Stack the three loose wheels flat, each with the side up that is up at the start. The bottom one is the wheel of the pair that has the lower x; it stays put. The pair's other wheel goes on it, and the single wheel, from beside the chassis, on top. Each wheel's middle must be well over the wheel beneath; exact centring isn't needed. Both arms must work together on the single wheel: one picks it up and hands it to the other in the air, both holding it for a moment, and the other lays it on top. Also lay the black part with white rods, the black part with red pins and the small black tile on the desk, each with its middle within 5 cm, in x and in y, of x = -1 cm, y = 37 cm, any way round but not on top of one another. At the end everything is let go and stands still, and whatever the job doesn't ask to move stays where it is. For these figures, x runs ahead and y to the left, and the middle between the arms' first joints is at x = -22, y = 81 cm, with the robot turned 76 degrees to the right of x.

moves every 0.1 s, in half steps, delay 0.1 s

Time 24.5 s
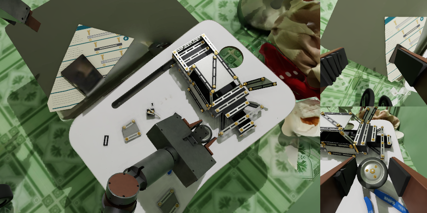C573 R525661281560564548562501421047e478570182 L407653356522597511592484463072e361632296

R413472495502492502490e506450503
R404470484500492500490e506444503
R402472470498492500490e502444504
R407472458500494500490e502442502
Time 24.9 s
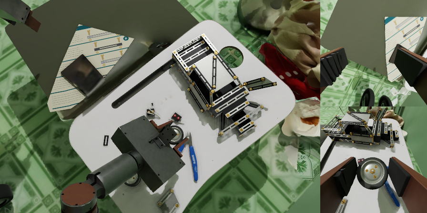C573 R504656277557565551566502425047e479559183 L407653356522597511592484463072e361632296

R418472446500494498490e502444500
R430472443e500448498
R444476448e500456498
R459482458500496500490e500466498
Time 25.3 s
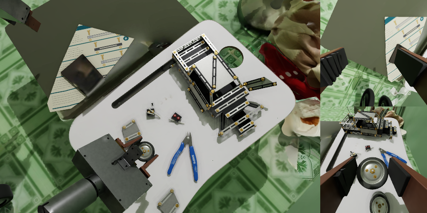C573 R489650265556564552568501426047e479549183 L407653356522597511592484463072e361632296

R479488474e500478498
R493496489e500492498
hold
hold
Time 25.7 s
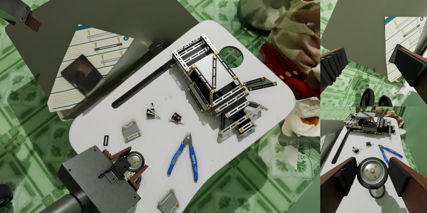C573 R486649262555564553569500427047e479546182 L407653356522597511592484463072e361632296

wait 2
L504500500500502500500e500500500
L512504495500510498500e500500500
L523508492500518498500e498500500
L537512486500526496500e498500502
L548516481499534494500e498502500
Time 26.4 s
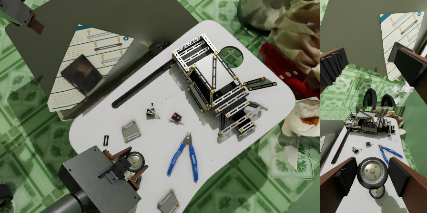C573 R486649262555564553569500427047e479546182 L413655353526596507584481449072e361632297

L554520474499542492500e498502500
L561522465501548490500e496502500
L568524455501550488500e496502500
L571526444499556486500e496502502
